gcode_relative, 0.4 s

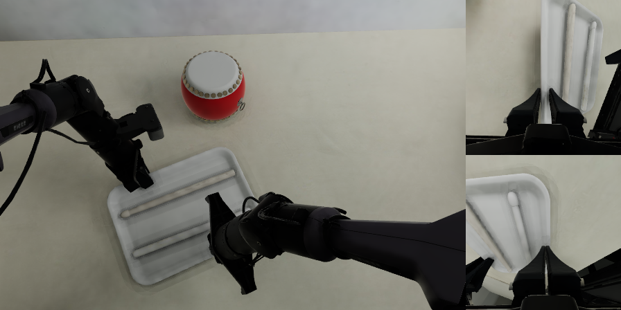R 179 37 48, 9 33 -94, -89 -39 -22, 0. L 313 184 49, -18 -37 -91, -85 -40 33, 16. Camera 17 6 706, 47 1 -88, 2 -100 0

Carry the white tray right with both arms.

T1 G91 G1 X0.7 Y1.5 Z-0.3 A1.6 B-1.0 C0.6 S36.0
T2 G91 G1 X-0.8 Y0.2 Z-9.6 A0.0 B0.0 C0.0 S0.0
